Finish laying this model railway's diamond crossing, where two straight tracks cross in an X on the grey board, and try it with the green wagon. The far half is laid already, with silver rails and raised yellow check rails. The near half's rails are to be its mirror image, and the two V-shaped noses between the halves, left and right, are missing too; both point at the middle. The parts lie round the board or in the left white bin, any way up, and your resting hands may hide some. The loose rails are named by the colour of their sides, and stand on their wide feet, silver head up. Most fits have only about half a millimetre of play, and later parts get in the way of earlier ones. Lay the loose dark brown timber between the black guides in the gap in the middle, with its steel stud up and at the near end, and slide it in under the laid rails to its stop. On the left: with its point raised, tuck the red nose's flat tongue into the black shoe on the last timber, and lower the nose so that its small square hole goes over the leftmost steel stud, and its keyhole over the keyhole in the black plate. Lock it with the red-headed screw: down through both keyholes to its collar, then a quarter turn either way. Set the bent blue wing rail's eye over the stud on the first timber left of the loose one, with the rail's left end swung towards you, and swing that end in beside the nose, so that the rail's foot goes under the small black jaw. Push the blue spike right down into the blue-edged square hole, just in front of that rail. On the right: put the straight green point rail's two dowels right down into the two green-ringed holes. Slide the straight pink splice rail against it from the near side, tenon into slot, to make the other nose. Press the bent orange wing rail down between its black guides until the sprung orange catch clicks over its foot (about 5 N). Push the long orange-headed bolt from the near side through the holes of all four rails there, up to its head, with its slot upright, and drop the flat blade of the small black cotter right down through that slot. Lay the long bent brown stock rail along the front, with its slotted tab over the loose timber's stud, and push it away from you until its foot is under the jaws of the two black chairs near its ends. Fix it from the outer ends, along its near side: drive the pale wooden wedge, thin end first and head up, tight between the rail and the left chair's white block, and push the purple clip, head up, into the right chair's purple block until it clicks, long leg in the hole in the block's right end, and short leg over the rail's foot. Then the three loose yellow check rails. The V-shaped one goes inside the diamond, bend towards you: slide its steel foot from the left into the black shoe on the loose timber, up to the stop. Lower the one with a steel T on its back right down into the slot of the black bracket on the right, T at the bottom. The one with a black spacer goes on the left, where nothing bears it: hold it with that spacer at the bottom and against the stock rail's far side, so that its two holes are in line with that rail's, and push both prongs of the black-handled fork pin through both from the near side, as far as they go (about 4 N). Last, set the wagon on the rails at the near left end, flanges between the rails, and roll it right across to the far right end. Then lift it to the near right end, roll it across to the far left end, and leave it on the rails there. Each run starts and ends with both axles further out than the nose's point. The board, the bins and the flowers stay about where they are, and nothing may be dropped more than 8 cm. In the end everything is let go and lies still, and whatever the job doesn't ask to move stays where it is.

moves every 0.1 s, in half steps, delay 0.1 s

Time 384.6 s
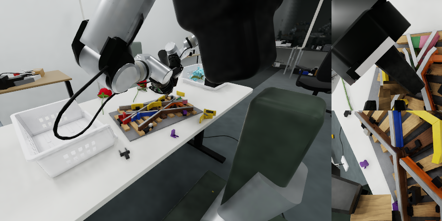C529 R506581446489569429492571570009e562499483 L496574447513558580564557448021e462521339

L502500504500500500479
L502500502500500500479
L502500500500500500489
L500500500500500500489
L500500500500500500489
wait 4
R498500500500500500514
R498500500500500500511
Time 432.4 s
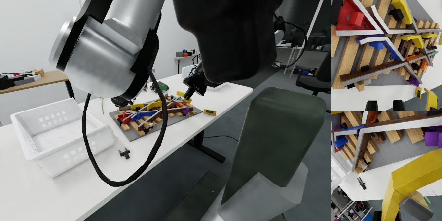C529 R521579418441575470579561498009e618509452 L462572400532578554539437568018e472514309

R486488508498492512492 L506494514508500490500
R486490510498492512492 L508494514508500490500
R480484504494490518492 L512492516512500486500
R478484511496490520492 L512492518514500484500
R484490510498492512492 L508494512508500488500
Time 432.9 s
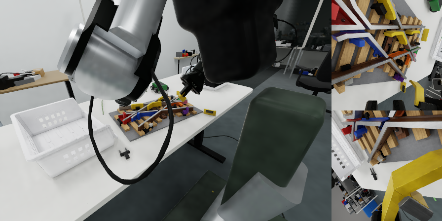C529 R516574419433564462569573501009e614506463 L465570404541568561531427561018e473516312

R484490510498492512492 L508494514508500488500
R478484509496490518492 L512492518512502486500
R476484513496488520492 L514492518514502484500
R482490514500492514492 L508494512508500490500
R480492516502490514492 L508494514508500490500
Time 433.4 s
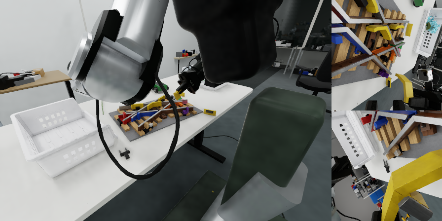C529 R512570419428552453557582503009e603500477 L468568408549556566522418553018e474519315

R478486509496488518492 L512492518514500484500
R472484517499486522492 L514492520514500482500
R468480513499486524492 L514492520514500482500
R470482507497486524492 L515490522516502482500
R472484505497486522492 L514492520514502484500
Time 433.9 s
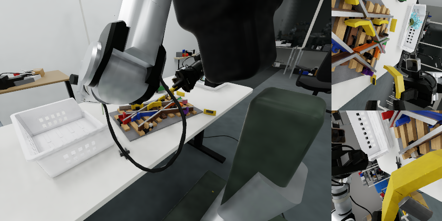C529 R507566422425537445542591504009e586494486 L472566412557540572509410543018e476522320

R474488505496486520492 L512492518512500484500
R476488505496488520492 L512494518512500484500
R478492503496490520492e484520490 L512494516512502486500
R484494500496492514492e496520488 L508494514510502488500
R488496502496494512492 L508496512508500490500
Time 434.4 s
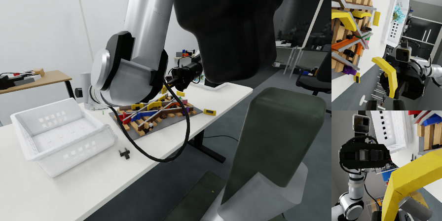C529 R502563423427521436525597504009e577496486 L475565416562524574497406533018e477525326

R486494502496492514492 L508496512508500490500
R486496500496492512492 L508494512508500488500
R486496500498494512492e492518488 L508494512508500490500
R488496500498494510492e498520486 L508496510508502492500
R492498500496496506492 L504498508506502494500
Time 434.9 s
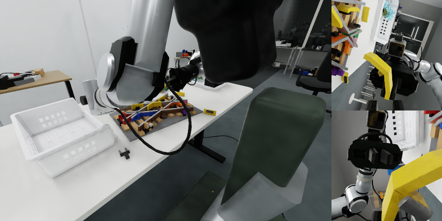C529 R499562424429512431514599503009e574500483 L478564418564513575488404526018e477526331

R494498500498498506492 L502498508
R494498500498496506492 L504496508504500496500
R494500500498496506492 L506498506
R494500498498496506492 L506498506502500496500
R494498498498496506492 L506498506504500496500
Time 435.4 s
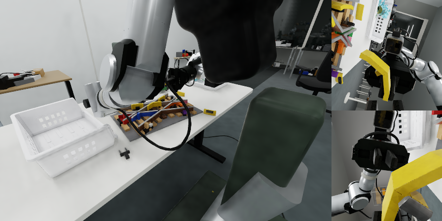C529 R497562424431507428508600502009e572503482 L479563420565508576484404523018e478527333

R494500498498496506492e500514490 L506498508
R494500500498498506492e500514488 L506498508502500496500
R494500500498498504492 L506498506502502496500
R494500498498496504492 L506498506504502496500
R494498498498496506492 L506498508
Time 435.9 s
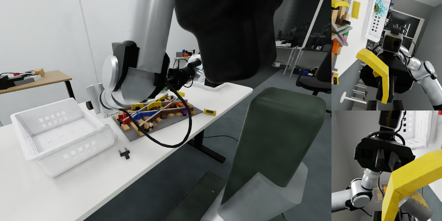C529 R496562424432503426504600500009e571505479 L480563422565504576481404521018e478528335

R494498498498498506492 L506498508502500496500e492498502
R494500500498498506492 L506498506504500496500e490498502
hold
hold
hold
